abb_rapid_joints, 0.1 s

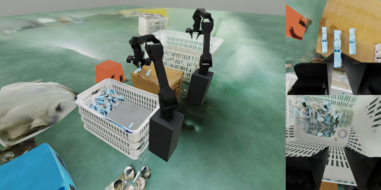R joints -55 122 124 -82 4 24, 246 -680 448, 4 -18 -98, -98 -19 -1, 40. L joints -32 131 113 -56 12 39, 413 13 347, 12 -31 -94, -95 -31 -2, 15. Camera -222 835 841, 48 -65 -59, -81 -59 0
T_ROB_R: MoveAbsJ [-55.1,122.3,124.4,-82.1,4.2,23.7], vmax, fine, tool0;
T_ROB_R: g_MoveTo 40.2;
T_ROB_L: MoveAbsJ [-31.7,130.7,112.7,-56.3,11.8,38.8], vmax, fine, tool0;
T_ROB_L: g_MoveTo 15.2;

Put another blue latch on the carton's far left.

T_ROB_R: g_MoveTo 40.0;
T_ROB_L: MoveAbsJ [-33.4,139.1,121.3,-56.3,11.1,36.2], vmax, fine, tool0;
T_ROB_L: g_MoveTo 0.0;
